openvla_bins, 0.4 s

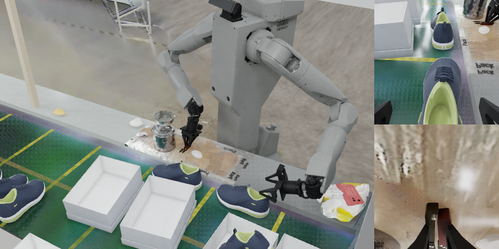R 3 112 2206, -20 92 33, 86 33 -39, 17. L 336 266 1754, -85 3 53, 45 -51 74, 89. Camera 1351, 0 -83 -56

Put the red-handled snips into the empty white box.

131 112 121 128 129 128 1 128 128 128 128 128 128 255
